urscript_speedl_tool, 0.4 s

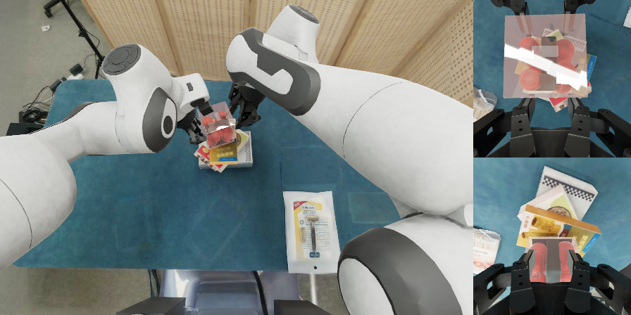R -8 644 381, -42 89 -18, 38 -1 -93, 42. L -108 632 335, 24 96 11, 36 2 -93, 43. Camera 847, 0 93 37, 100 0 0

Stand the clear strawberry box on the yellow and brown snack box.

speedl(in_tool([0.024, 0.004, 0.008, -0.01, 0.00, 0.00]), a=5) # right
rq_move(129) # right
speedl(in_tool([0.011, 0.002, 0.022, -0.01, -0.01, 0.01]), a=5) # left
rq_move(128) # left
